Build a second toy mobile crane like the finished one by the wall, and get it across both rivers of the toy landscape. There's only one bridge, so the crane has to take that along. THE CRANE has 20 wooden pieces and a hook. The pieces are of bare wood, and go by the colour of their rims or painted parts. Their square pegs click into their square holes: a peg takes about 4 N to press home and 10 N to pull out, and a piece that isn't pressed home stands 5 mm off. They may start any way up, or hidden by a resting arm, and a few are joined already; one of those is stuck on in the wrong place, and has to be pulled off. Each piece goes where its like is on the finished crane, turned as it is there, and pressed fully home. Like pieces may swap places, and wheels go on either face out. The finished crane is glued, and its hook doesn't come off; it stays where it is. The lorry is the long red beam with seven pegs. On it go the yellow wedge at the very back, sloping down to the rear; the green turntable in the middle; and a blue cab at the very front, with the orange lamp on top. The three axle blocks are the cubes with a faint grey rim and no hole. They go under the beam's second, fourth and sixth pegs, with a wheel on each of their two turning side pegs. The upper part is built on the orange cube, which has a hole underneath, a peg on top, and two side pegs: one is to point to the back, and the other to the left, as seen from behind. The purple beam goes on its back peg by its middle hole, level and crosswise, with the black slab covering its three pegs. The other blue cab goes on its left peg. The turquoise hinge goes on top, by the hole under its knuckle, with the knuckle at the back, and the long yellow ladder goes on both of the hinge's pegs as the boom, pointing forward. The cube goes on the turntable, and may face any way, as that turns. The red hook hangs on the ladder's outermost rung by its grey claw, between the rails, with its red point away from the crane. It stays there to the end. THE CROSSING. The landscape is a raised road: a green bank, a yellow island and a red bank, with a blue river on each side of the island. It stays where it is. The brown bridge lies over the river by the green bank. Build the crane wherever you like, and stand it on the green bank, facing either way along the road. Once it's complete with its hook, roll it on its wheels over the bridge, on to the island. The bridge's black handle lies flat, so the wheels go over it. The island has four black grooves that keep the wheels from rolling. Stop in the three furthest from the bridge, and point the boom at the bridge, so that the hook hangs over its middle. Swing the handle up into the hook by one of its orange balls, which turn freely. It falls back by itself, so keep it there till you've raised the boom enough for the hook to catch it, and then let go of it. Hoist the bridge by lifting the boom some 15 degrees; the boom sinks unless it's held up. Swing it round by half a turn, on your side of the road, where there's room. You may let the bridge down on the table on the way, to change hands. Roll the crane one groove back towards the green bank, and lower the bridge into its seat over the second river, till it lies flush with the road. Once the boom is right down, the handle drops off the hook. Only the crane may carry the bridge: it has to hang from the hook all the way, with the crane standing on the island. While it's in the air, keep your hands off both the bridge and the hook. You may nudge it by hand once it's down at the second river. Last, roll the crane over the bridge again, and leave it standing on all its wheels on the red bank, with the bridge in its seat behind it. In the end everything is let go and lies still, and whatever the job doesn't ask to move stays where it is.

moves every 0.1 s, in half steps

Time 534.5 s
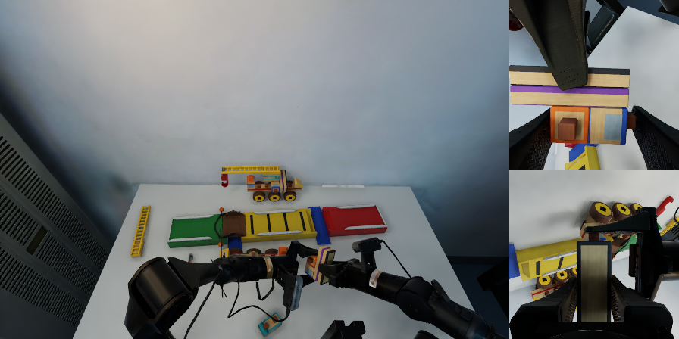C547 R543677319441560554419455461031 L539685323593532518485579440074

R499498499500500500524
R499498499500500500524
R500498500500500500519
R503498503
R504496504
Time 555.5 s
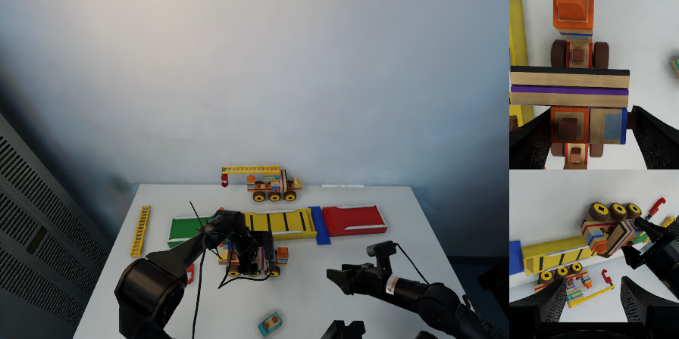C547 R548671313440560553420455461054 L494701333525597501503500400074

L491516486493500504490
L491516486493500504490
L491514486493500504490
L491516486493500504490
L491516486494500506490
L491516486493500504490
L491516486493500504490
L491514486493500504490
L491514486493500504490
L491516486493500504490
L491514486493500504490
L491514486493500504490
L491514486493500504490
L491514486493500504490
L491516486493500504490
L491514486493500504490
L493514487493500504490
L493512487493500504490
L493512487493500504490
L490518484492500506490
L489524483492500506490
L489524483492500506490
L489528480490500507490
L487530479489502509490
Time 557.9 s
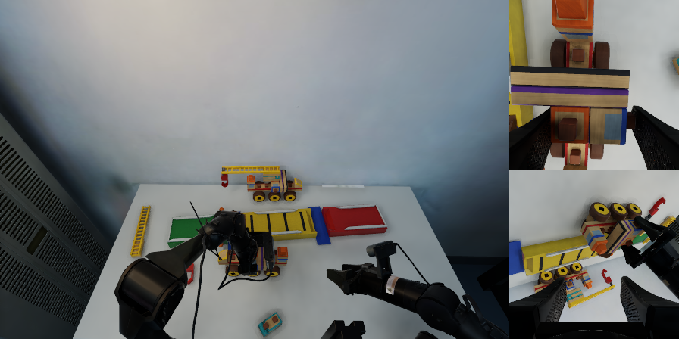C547 R548671313440560554420455461054 L494701333525597501503500400074

L486532477487502507490
L486534475487502507490
L484538473486502509490
L484536476486500509490
L484534476486500509490
L484534476486500509490
L484534476486500509490
L484534476486500509490
L484534476486500509490
L484534476486500509490
L484534476486500509490
L484534476486500509490
L484534476486500509490
L484538473486500509490
L483540472483500509490
L480544469483500509490
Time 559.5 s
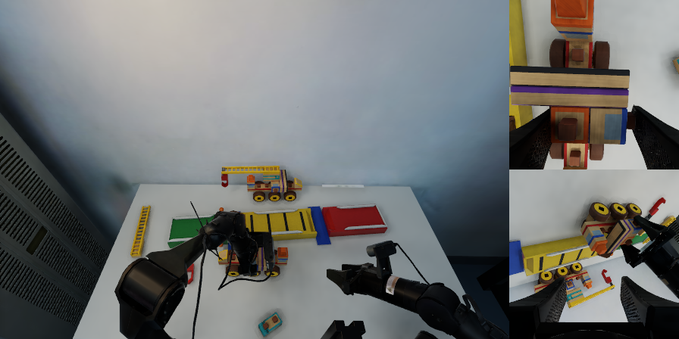C547 R548671313440560554420455461054 L494702333526597501504500400074

L479546468483502509490
L479546465483502509490
L476548465483502509490
L476546465482502513490
L476546465482502516490
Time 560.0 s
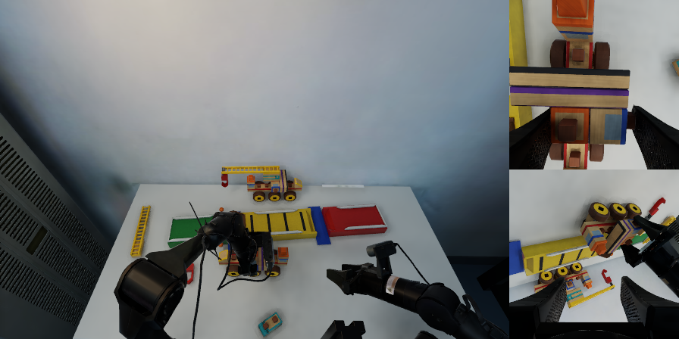C547 R548671313440560554420455461054 L495702333527596501504500400074

L476546465482502516490
L476546465480502514490
L476546465480504514490
L476544465483504514490
L476542465483504514490
L476544465482504513490
L476546465480504514490
L476546465480504514490
L480538469484504513490
L483532475487502510490
L490518484492502506490
L497506494497500503490
L499504499499500501516
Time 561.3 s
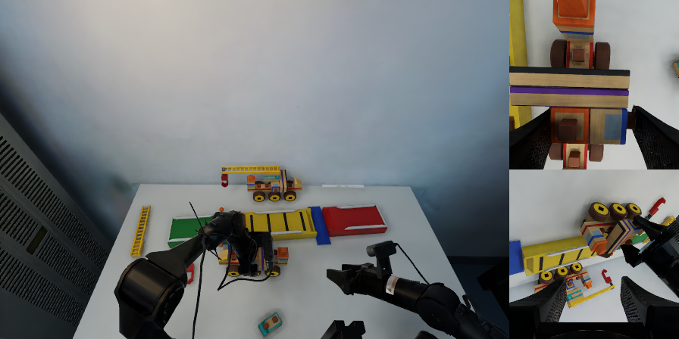C547 R548671313440560554420455461054 L495702333527596501505500400075

L500502500500500500516
L500502500500500500513
L503496506
L500486508
L497478508
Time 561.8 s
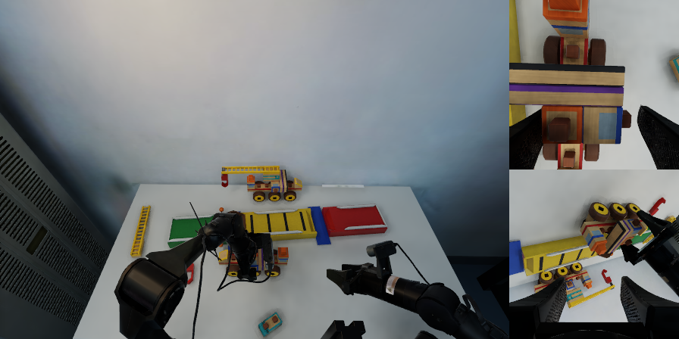C547 R548671313440560554420455461054 L494703332526596499505498400089

L494454508
L492432511
L492428511507500499500
L493438513507500499500
L494458514507498499500
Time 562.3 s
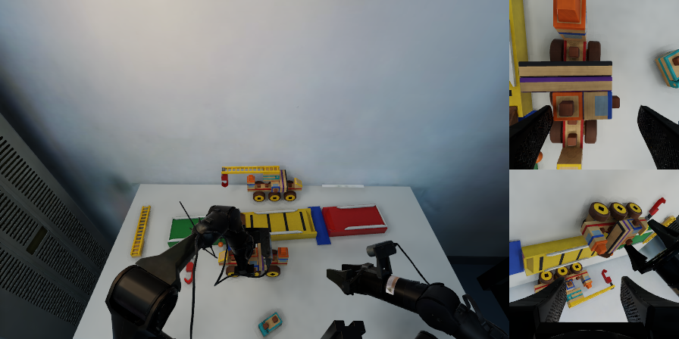C547 R548671313440560554420455461054 L493695331527596498504496400089

L497472514507498499500
L499480516507498499500
L500482517507500499500
L501482518508500500500
L501484518510500499500
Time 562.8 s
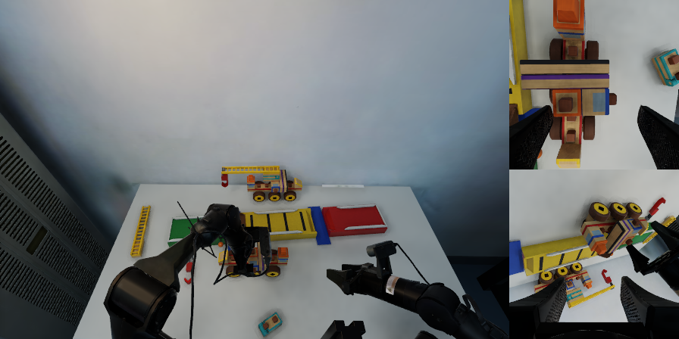C547 R548671313440560554420455461054 L492693331526596497504495400089

L501484518510500499500
L503484517508500497500
L503486517507500499500
L503486517507500499500
L503486517508500497500
L503486517508500497500
L501486518508500497500
L501486518508498497500
L503486517507498499500
L503486517507500499500
L503486517508500497500
L503486517508500497500
L503486517508500497500
L503486517508500497500
L503486517507500499500
L504486516507500499500
L503488514507500499500
L501490513507500499500
L501490513507500499500
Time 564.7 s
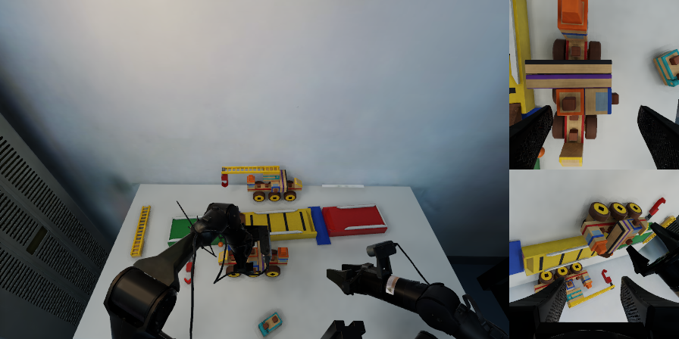C547 R548671313440560554420455461054 L492693331527596497505496400089

L508472506511498497472
L514456500517494494472
L525418483530488487485
L534390469538482482500
L535384456535478476500
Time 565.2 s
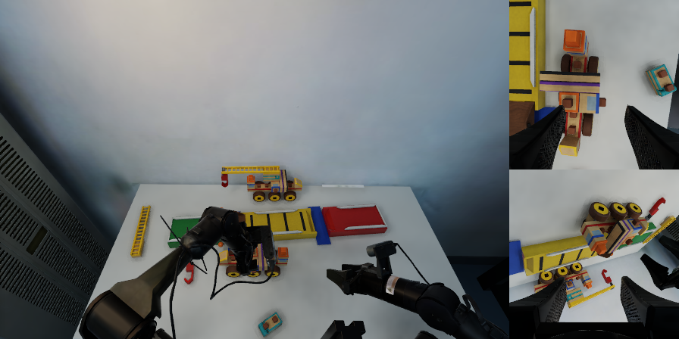C547 R548671313440560554420455461054 L496679326533594512511509401062

L534390452531476472500
L537458452510474484500
L541520453490472496500
L539578452475468511500
L539606449468468521500
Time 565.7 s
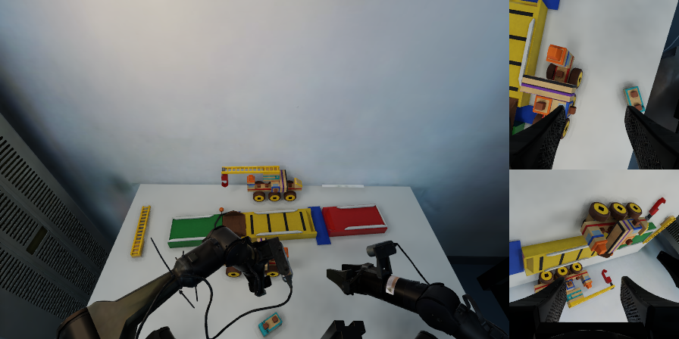C547 R548671313440560554420455461054 L502676315534592517526508404062

L535618442470468527500
L530620436473468530500
L520616429480468531500
L511612426485470533500
L507588442492476525500
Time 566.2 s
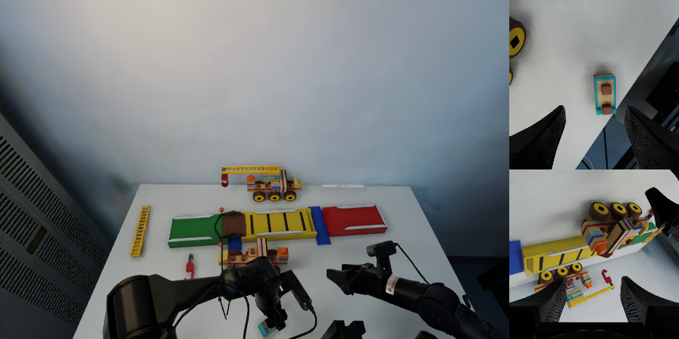C547 R548671313440560554420455461054 L506703297505600499548496413062

L504564459499484518500
L508532483503492506500
L508514497
L511506506
L511504506
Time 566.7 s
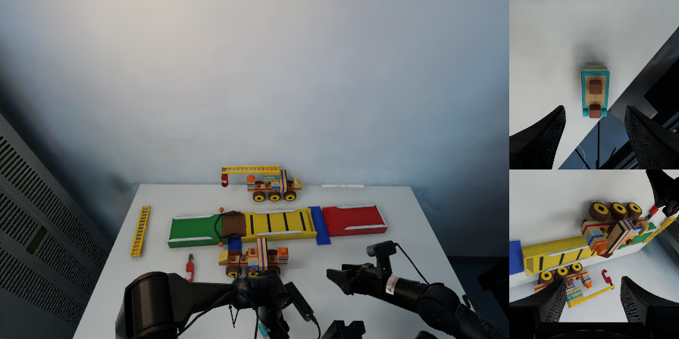C547 R548671313440560554420455461054 L505709292499600497553498416062

L510502507
L508502506
L508502506
L508502506
L508502506
L508502506
L507502504
L506502503
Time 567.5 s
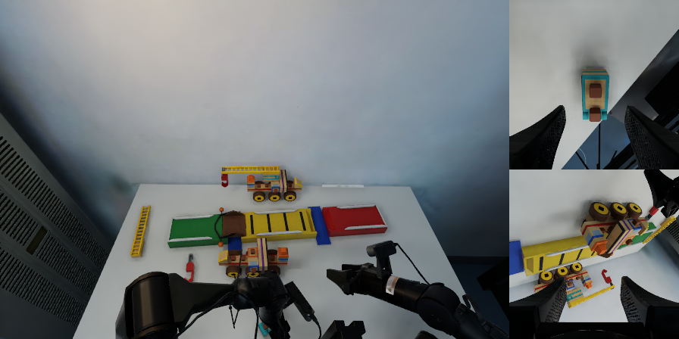C547 R548671313440560554420455461054 L506709293500600499553499415062

hold
hold
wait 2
L501508501
L501516501
L501528501
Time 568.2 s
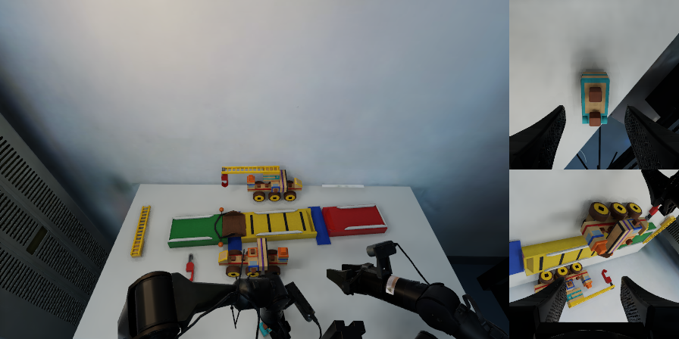C547 R548671313440560554420455461054 L506711293501600499553499415062

L500534500
L501532501501500501500
L501526501
L501522501
L500520500
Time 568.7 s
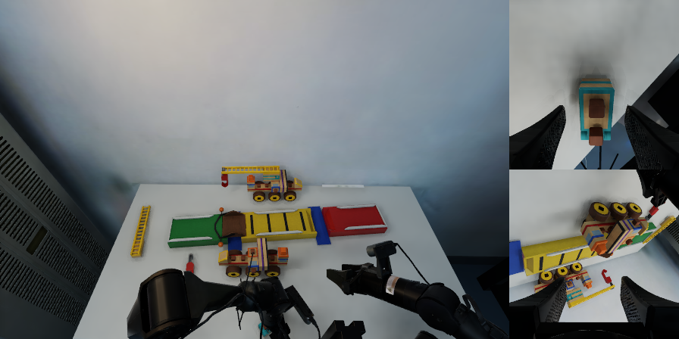C547 R548671313440560554420455461054 L507717293500600500553500415062

L500518500
L500512500
L500512500
L499514499
L499512499
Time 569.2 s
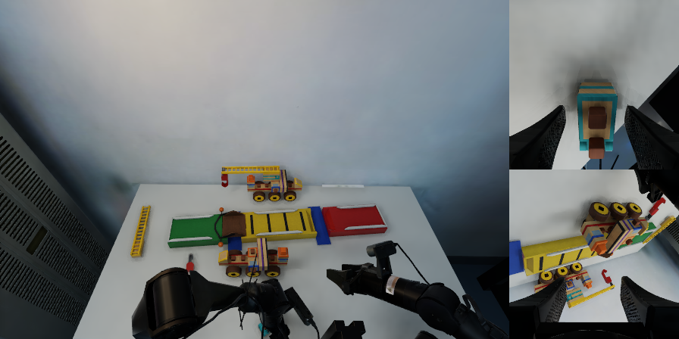C547 R548671313440560554420455461054 L506720293500600500553500415062

L499506499
L500502500500500500460
L500500500499500501460
L500500500499500501460
L500500500499500499469
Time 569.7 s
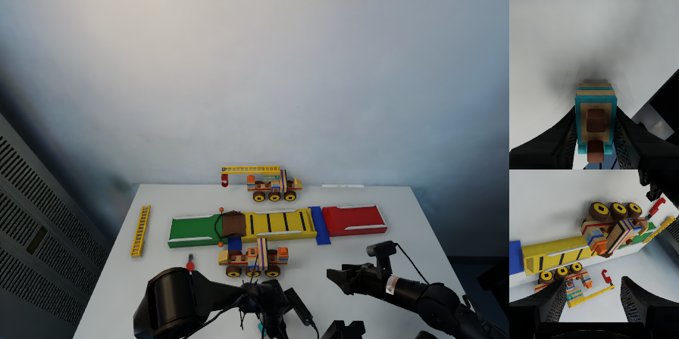C547 R548671313440560554420455461054 L506721293500600500553500415031

L500498500500500500469
L500500500500500500469
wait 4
L500492500
L500486500
L493460504499496499490
L489436509500490497490
L460422526504466490490
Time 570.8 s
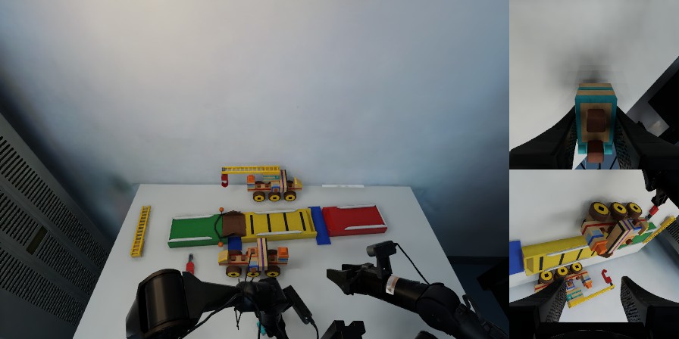C547 R548671313440560554420455461054 L506717294500600500554500416031

L436418541506444483490
L410430545508426480490
L393442540507420479490
L397462538504416484490
L408476541501414487490
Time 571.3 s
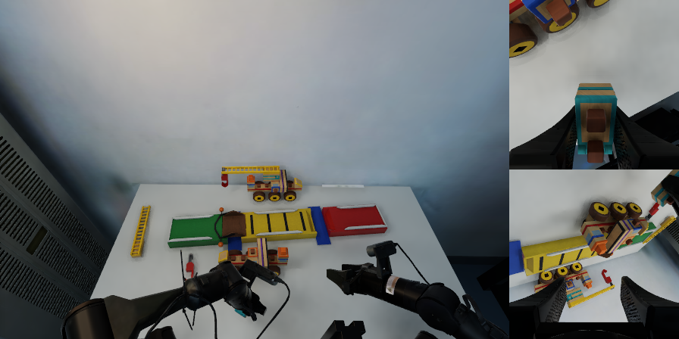C547 R548671313440560554420455461054 L489703303513599510586494450031

L424492548497412494490
L435500554493412499490
L436504555489412500490
L436508555489412500490
L434506552489412500490
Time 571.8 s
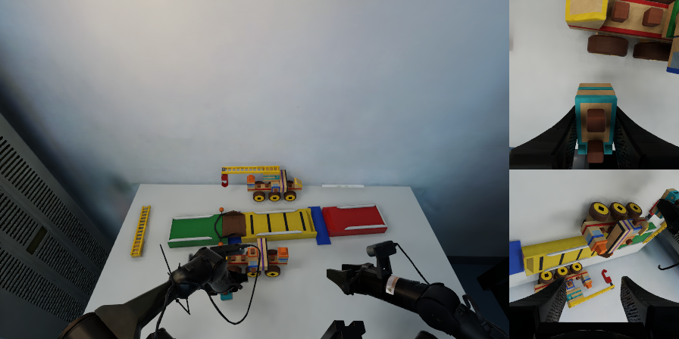C547 R548671313440560554420455461054 L473704315506599512598492517031

L432506551490410499490
L428506547490410499490
L424506543490410499490
L421504537492412500490
L419504533493412499490
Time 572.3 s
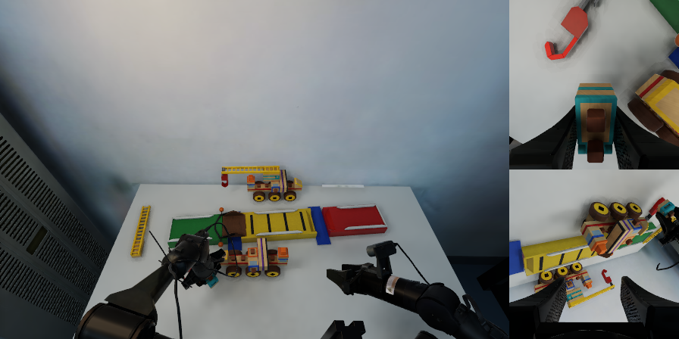C547 R548671313440560554420455461054 L458707324501600508568494573031

L415506526493412499490
L411506521492410497490
L410506523492410497490
L407506526494410497490
L398508540494412497490
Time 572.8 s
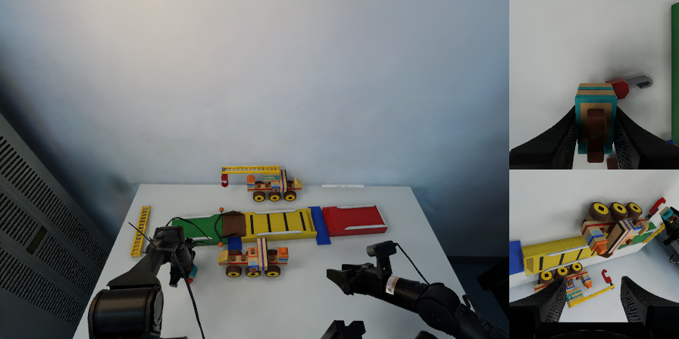C547 R548671313440560554420455461054 L439710329499600502511498599031

L388510553497412497490
L379514557497412497490
L371520553499414496490
L400530536500434497490
L431540521500454497490
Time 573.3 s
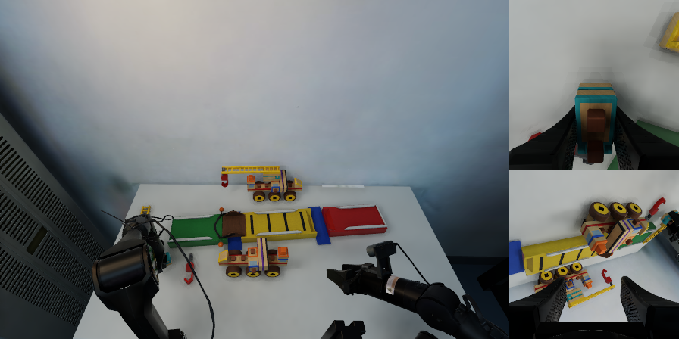C547 R548671313440560554420455461054 L415716338500600499457501590031

L466536511501476499490
L483528511503488500490
L493514510503494500490
L496508504
hold
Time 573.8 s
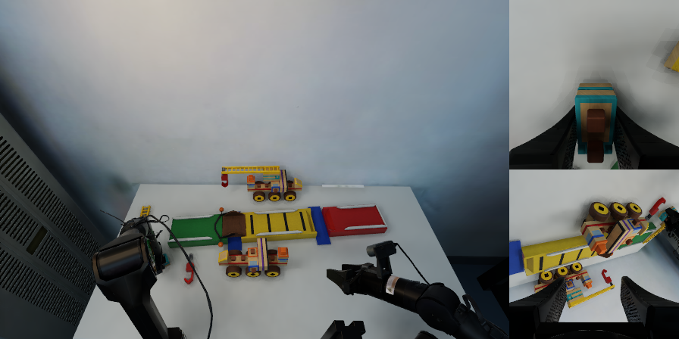C547 R548671313440560554420455461054 L413720339500600499452501587031

hold
hold
hold
hold
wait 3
L499502501500500500523
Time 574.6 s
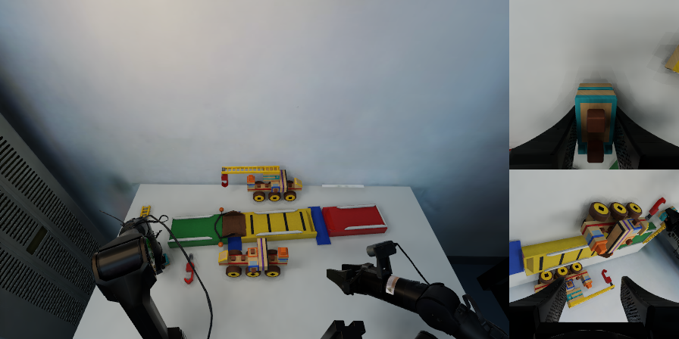C547 R548671313440560554420455461054 L413721339500600499450501587033

L499502501500500500523
L499500501500500500518
L500494500
L501490499
L503488500
L503472500
L503454500
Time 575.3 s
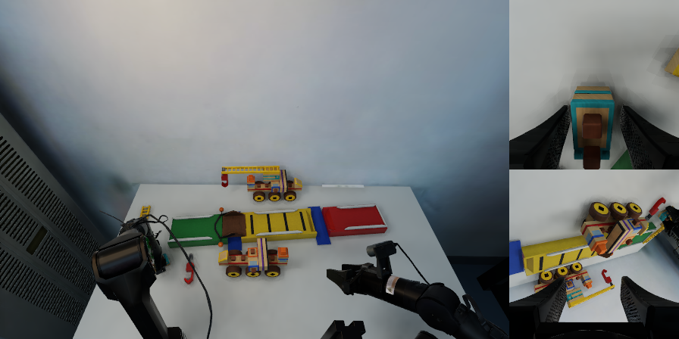C547 R548671313440560554420455461054 L412722340500600499450501586052

L500428503501508501509
L499410501503514503509
L492412509508536506500
L486420514511558508500
L480442517510574510500
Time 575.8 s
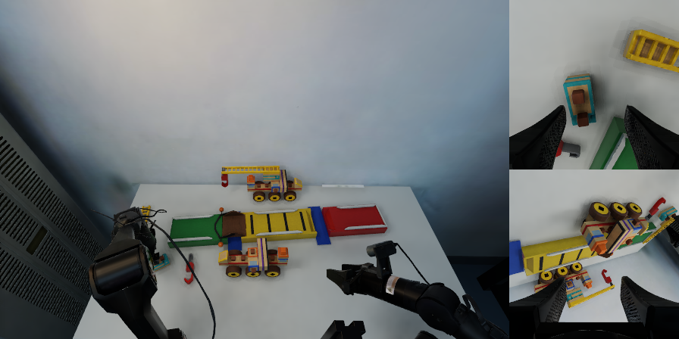C547 R548671313440560554420455461054 L410709342498600505462495592061

L477458517507582510500
L476474518504582507500
L476482521501584507500
L476492521500584506500
L477496520499584507500
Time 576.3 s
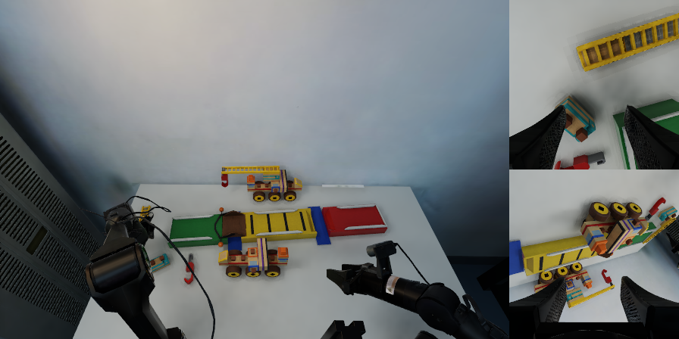C547 R548671313440560554420455461054 L404705347496599511517490598061

L476496518499582507500
L476496518500582508500
L473496518500582508500
L473496518500582508500
L473496518499582510500
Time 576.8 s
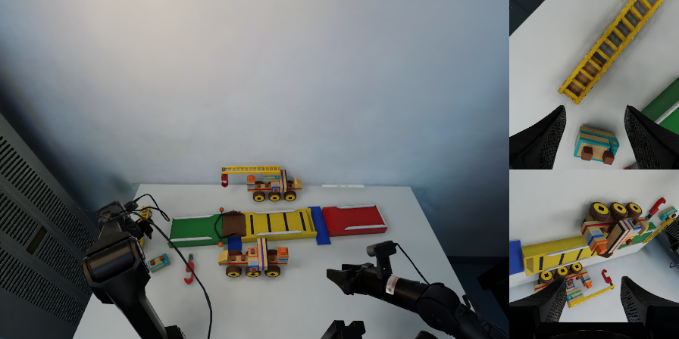C547 R548671313440560554420455461054 L396708352496599514571493570061

L475496517500584511500
L475498517500582511500
L473498516500582511500
L480494511500566508500
L487492510500552506500
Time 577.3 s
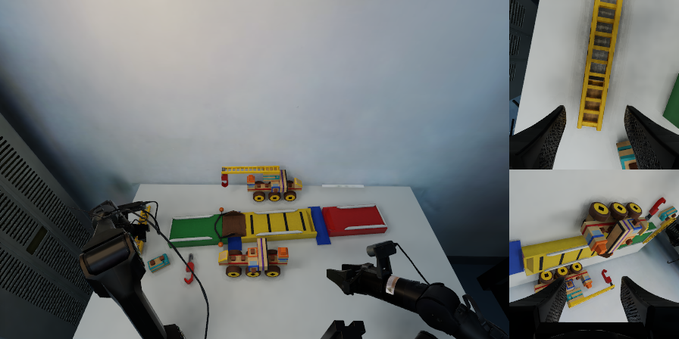C547 R548671313440560554420455461054 L390710355496599516597500525061

L497490506500530503500
L503488503500516500500
L506486500500506500500
L506486500
L507486501
L507486499
L508486500
L508486500
L507486499
L507486499
L508486500
L507486499
L507486499
L507486499
L508486500
L507486499
L506486500
L507486501
L506486500
L506486500
L506486500
L506486500
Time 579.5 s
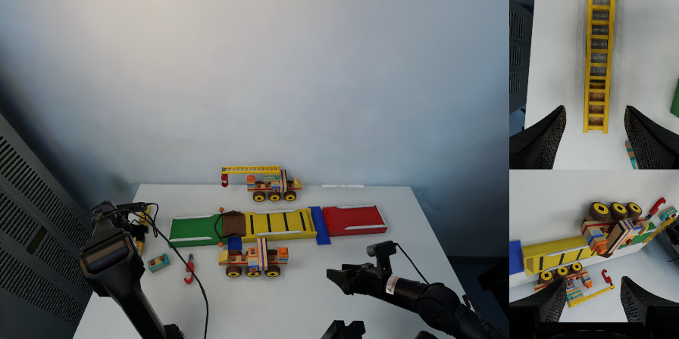C547 R548671313440560554420455461054 L389710355496599516598501517061

L506486500
L504488501
L503490503
L503494503
L503496503
L503496503
L501496501
L501498501
L501506499501502499500
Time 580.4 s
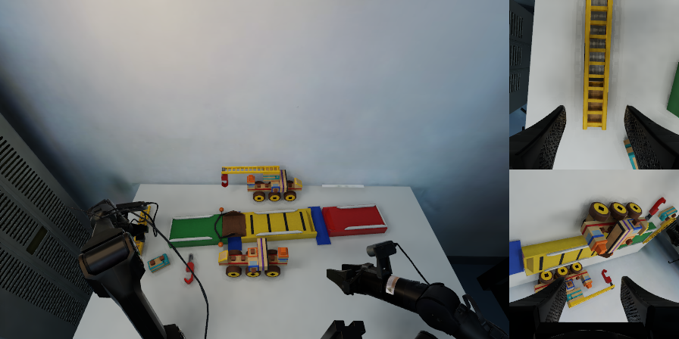C547 R548671313440560554420455461054 L389709355497599516599501517061

L501512496501504499500
L501526490
L500536486500504500500
L497536489
L496534496
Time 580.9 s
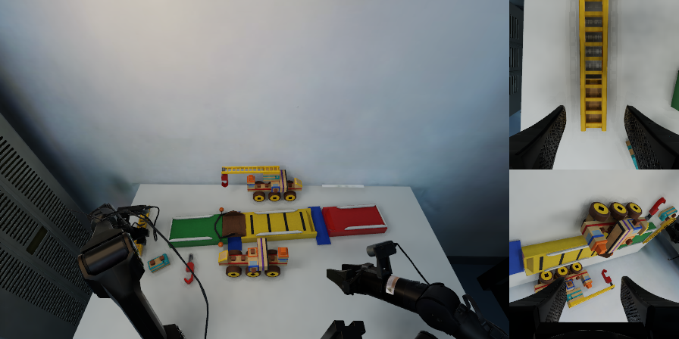C547 R548671313440560554420455461054 L390712354498599517599500513061

L497534500
L497534500
L499534499
L500528500
L500528500
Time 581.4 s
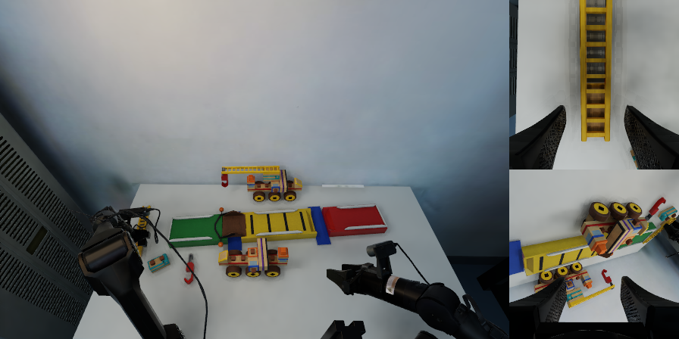C547 R548671313440560554420455461054 L389715354497599517599500514061

L500528500
L501526499
L503520497
L503516497500500500460
L503516497500500500460
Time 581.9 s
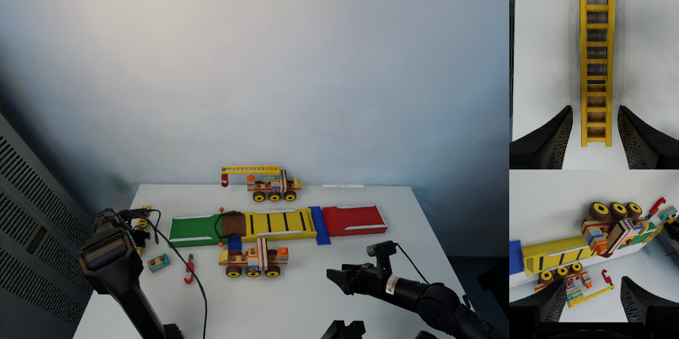C547 R548671313440560554420455461054 L389717354497599517599500514038

L503514497500500500460
L501514499500500500469
L501514499500500500470
L503514497500498500470
L501514499
L501514499
L503514497
L503514497
L503514497
L501514499
